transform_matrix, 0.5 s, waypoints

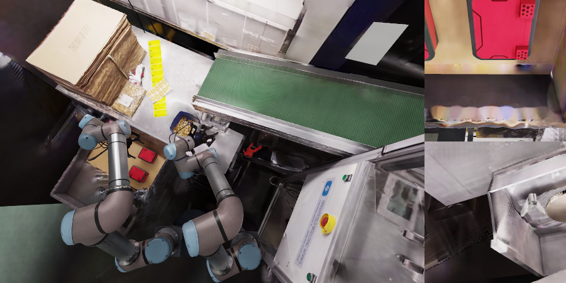R 637 -13 928, 55 -68 -48, 78 63 0, 42. L 496 398 928, -30 -68 -67, 91 -41 0, 87. Camera 274 -37 2114, 24 2 -97, 6 -100 -1
right matrix: -0.301 0.778 0.552 0.637 0.378 0.629 -0.680 -0.013 -0.876 0.003 -0.483 0.928; gripper: 0.042
left matrix: 0.272 0.914 -0.302 0.496 0.608 -0.407 -0.682 0.398 -0.746 0.002 -0.666 0.928; gripper: 0.087

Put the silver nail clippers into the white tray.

done
